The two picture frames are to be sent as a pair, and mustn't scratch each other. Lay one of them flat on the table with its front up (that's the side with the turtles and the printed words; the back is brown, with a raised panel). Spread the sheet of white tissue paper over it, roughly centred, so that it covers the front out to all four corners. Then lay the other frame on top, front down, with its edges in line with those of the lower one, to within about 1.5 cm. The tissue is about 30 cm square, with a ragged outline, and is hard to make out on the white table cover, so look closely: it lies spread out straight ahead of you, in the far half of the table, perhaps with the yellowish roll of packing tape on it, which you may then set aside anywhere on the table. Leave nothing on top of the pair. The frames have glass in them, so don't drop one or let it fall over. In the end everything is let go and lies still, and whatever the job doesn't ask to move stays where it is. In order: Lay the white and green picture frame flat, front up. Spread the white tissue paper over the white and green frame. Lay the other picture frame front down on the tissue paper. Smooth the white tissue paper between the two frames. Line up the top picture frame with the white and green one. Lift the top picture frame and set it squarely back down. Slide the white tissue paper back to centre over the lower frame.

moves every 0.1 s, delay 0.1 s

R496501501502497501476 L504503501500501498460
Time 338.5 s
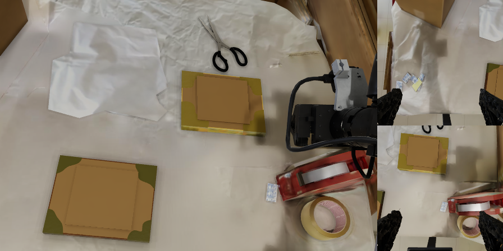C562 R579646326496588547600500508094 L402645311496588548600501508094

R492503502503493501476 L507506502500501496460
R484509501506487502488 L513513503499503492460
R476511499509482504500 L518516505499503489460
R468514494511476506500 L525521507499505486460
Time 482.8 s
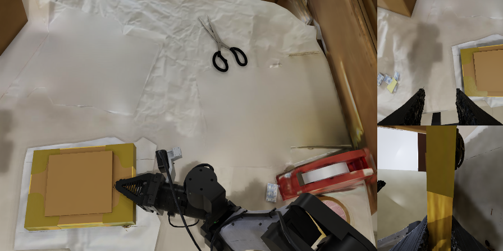C562 R491694307406525524526596504017 L426658306503589546600500494040

R501510500
R501509500
R501509500
R501509500
R501509500
R501509500
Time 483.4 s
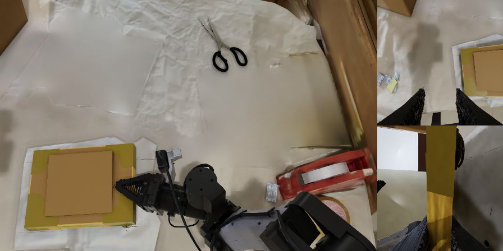C562 R491695307406525524526596504017 L426658306503589546600500494040

R501507500
R501503499
hold
R499500498
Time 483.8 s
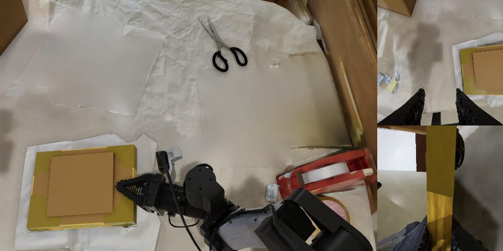C562 R491697308406526524528596502017 L426658306503589546600500494040

hold
hold
hold
hold
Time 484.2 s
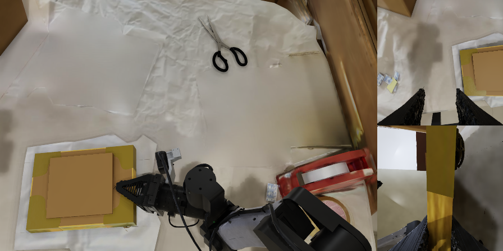C562 R491697307406526523527596503017 L426658306503589546600500494040

hold
R501505500500500498540
R502509499499500497540
R504519499498501490540
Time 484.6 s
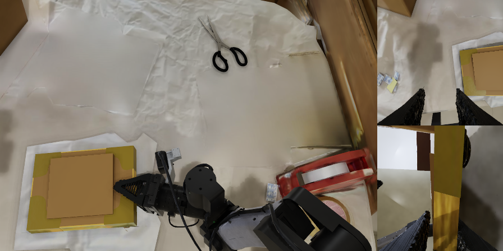C562 R491696307406525523527596503041 L426658306503589546600500494040

R506530498497501483515
R507534497498501475509
R508531499499501471500
R507516502502501476500
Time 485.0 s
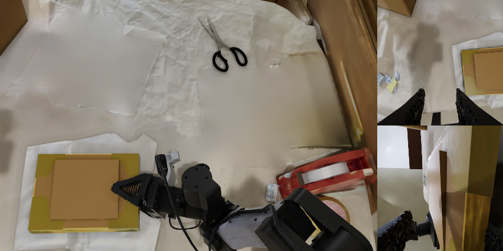C562 R492702306409535521536593502069 L426658306503589546600500494040

R510509502503500481500
R516510501502501486500
R519509502501501490500
R520508502500501492500
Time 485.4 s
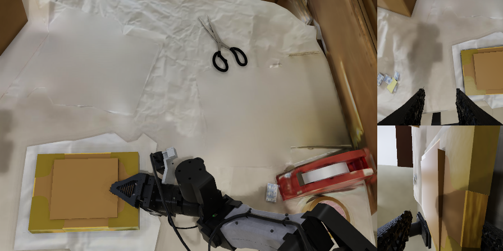C562 R493701306412544521546589506069 L426658306503589546600500494040

R522510502499502493500
R521511497498501493500
R520512494497500493500
R518512493497499493500
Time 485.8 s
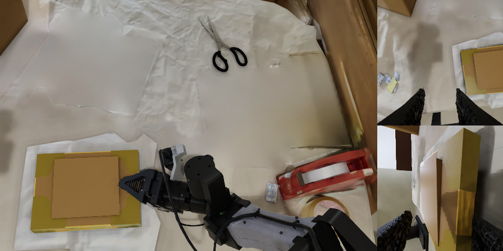C562 R497701309414544525547588507069 L426658306503589546600500494040

R516512493496499494500
R515513491495499492500
R515512489494498491500
R520507488493499491500
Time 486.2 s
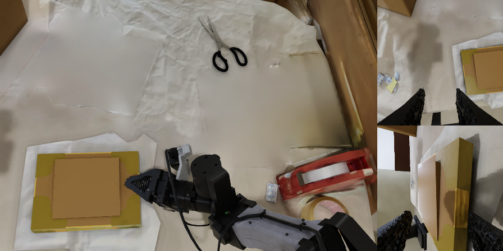C562 R500701310414545525548587506069 L426658306503589546600500494040

R524504488491500490500
R532499491488504490500
R536495493486507490500
R540489499484511491500
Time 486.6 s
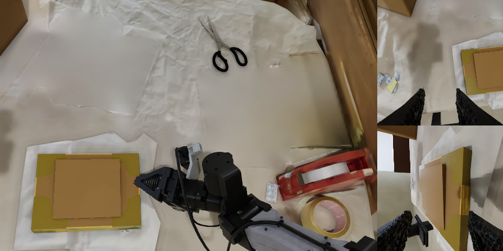C562 R506697310416547527550587503069 L426658306503589546600500494040

R542486501483514493500
R544487502482516494500
R545488500480517496500
R539490499481516497500
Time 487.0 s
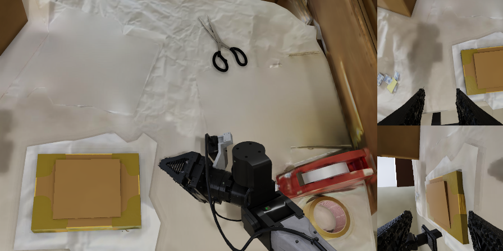C562 R518687316421548539549587492069 L426658306503589546600500494040

R533490498482514498500
R523495495485510498500
R517497494487507498500
R511502490489504498500
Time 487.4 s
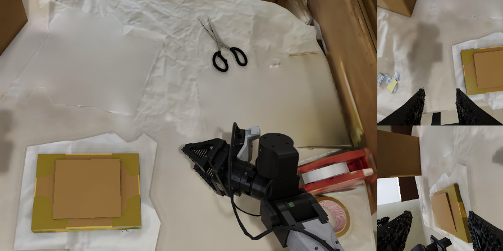C562 R527680321427549548546587481069 L426658306503589546600500494040

R507505489489502498500
R505506488490501498500
R504505488491501498500
R504505489491501498500
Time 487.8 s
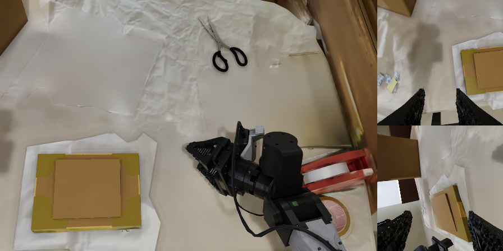C562 R529680321428550548545587479069 L426658306503589546600500494040

R503505489491501498500
R503506489492501498500
R503508490492501498500
R503510491492501498500
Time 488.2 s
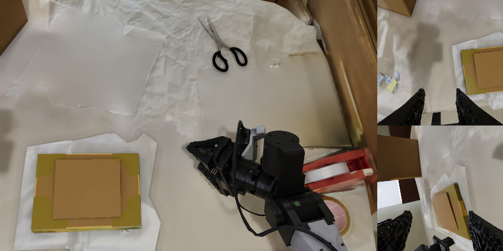C562 R529678321428550548545586477069 L426658306503589546600500494040

R502510493493500498500
R502508495496500499500
R501505497
R501503499
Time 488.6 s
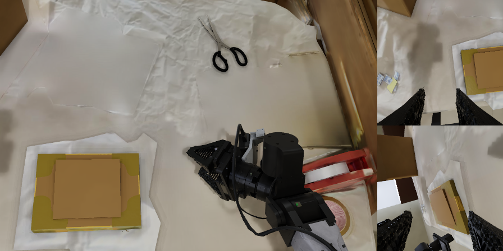C562 R529680319429554545546584472069 L426658306503589546600500494040

R501503500
R501502500
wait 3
R500502499
R499502499
hold
R499502499
hold
hold
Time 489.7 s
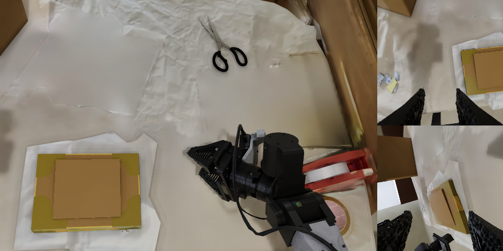C562 R530681319429554545546584471069 L426658306503589546600500494040

hold
hold
hold
R500498501
